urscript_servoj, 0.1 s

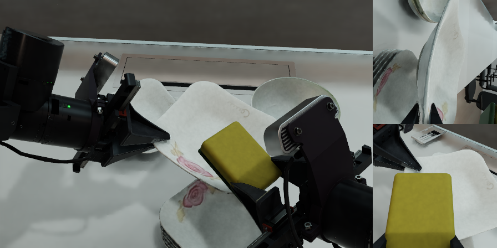R joints 40 51 44 -17 -6 -2, 244 -83 237, 62 66 -42, 72 -70 -4, 47. L joints -26 83 61 -16 36 -54, 322 37 199, 30 -81 -50, 4 -51 86, 10. Camera -25 -28 609, 67 5 -74, 8 -100 0
servoj([0.7002, 0.8952, 0.7690, -0.2911, -0.1043, -0.0292]) # right
rq_move(118) # right
servoj([-0.4601, 1.4475, 1.0668, -0.2797, 0.6228, -0.9509]) # left
rq_move(227) # left

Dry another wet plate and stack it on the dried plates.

servoj([0.5303, 0.9245, 0.8915, -0.5557, -0.2934, -0.0873]) # right
rq_move(248) # right
servoj([-0.4493, 1.4795, 1.0303, -0.2589, 0.7516, -0.9012]) # left
rq_move(255) # left
